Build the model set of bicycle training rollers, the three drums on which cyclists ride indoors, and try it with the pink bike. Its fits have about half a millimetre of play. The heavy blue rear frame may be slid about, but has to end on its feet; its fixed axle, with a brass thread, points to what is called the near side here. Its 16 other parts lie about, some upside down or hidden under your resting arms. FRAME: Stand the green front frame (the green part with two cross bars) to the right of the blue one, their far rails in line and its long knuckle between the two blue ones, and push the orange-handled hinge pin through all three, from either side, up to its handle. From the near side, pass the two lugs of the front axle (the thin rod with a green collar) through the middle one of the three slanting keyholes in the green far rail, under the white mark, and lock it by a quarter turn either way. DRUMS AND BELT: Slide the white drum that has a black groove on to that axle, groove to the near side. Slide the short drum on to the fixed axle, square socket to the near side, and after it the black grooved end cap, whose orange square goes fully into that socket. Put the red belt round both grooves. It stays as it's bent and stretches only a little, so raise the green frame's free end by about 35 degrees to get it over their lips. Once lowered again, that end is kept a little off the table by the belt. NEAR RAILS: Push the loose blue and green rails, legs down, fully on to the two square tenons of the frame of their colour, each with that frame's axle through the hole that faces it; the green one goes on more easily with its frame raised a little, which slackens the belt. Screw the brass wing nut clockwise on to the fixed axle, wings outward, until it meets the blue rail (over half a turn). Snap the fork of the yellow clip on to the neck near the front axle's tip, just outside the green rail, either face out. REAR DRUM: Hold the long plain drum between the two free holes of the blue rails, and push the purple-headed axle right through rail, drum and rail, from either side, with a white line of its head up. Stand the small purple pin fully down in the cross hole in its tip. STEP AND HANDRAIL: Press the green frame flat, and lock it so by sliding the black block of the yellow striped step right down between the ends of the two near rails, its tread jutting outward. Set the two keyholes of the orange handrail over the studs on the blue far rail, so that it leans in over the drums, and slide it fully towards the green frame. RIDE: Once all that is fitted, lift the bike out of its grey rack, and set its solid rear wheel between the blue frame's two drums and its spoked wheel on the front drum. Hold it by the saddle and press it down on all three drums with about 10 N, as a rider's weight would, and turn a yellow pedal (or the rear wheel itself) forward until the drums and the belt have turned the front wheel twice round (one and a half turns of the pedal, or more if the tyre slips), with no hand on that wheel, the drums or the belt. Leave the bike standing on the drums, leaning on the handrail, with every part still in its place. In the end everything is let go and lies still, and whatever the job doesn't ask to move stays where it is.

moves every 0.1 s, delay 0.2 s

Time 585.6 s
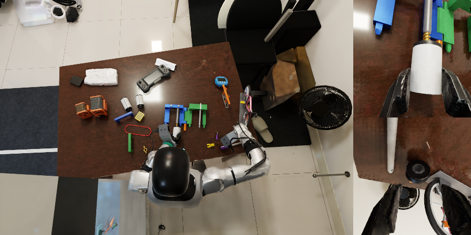C572 R582762312534593515457501590050e574695266 L494764313534563570591458494040e455748248

L505500498
L505500498
L504501498
L505501499
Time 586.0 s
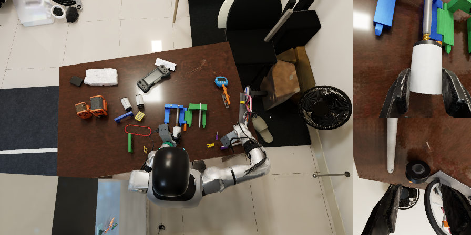C572 R582762312534593515457501590050e574695266 L494764314534563570591458494040e456748248

L505501499
L506501499
L506500501
L506500502
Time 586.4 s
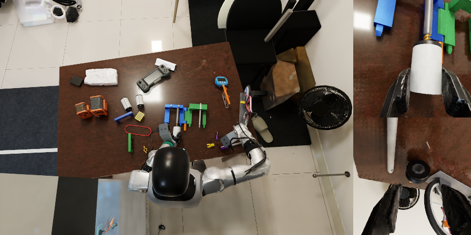C572 R582762312534593515457501590050e574695266 L494764314533563570591459494040e456748249

L505500502
L504500503
L504500504
L503500504
